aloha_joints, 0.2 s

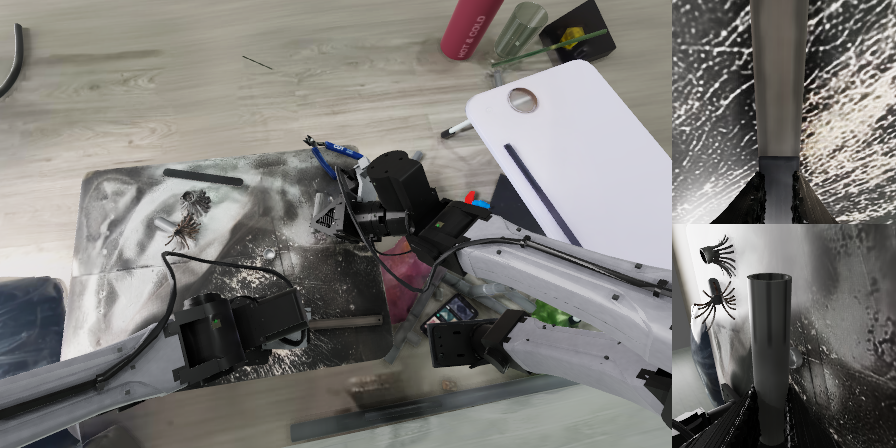R joints 40 86 40 3 -32 64, 230 -3 94, 15 80 -59, -10 -58 -81, 13. L joints -73 80 41 -50 1 17, 55 118 23, -3 -1 -100, -100 0 3, 15. Camera 85 -6 609, 27 -5 -96, -7 -100 4
[-1.267, 1.401, 0.707, -0.879, 0.024, 0.293, 0.16, 0.697, 1.498, 0.693, 0.057, -0.552, 1.115, 0.14]

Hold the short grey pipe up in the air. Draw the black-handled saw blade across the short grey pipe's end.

[-1.267, 1.423, 0.694, -0.858, -0.007, 0.285, 0.00, 0.700, 1.459, 0.692, 0.072, -0.583, 1.160, 0.00]
